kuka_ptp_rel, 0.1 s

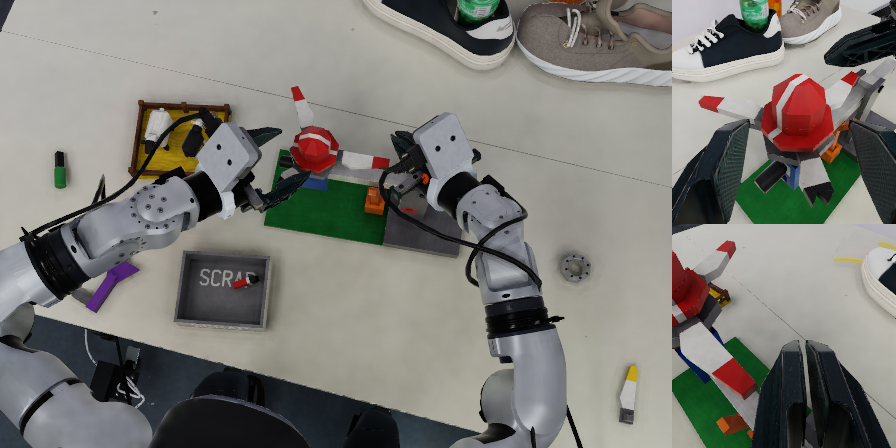R joints -67 -45 43 26 58 28 28, 434 -40 162, 58 73 -37, 78 -62 -1, 4. L joints -60 76 -51 -18 -87 20 3, 364 78 197, 73 -60 -32, -64 -77 -1, 58. Camera 79 -60 947, 28 8 -96, 27 -96 0

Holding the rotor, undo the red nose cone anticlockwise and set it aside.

R: PTP_REL {A1 -0.70, A2 1.66, A3 0.43, A4 1.41, A5 -0.64, A6 -0.28, A7 -0.54}
R: GRIP(2.8)
L: PTP_REL {A1 -0.88, A2 -2.23, A3 -0.69, A4 2.22, A5 1.21, A6 0.37, A7 -0.70}
L: GRIP(58.1)
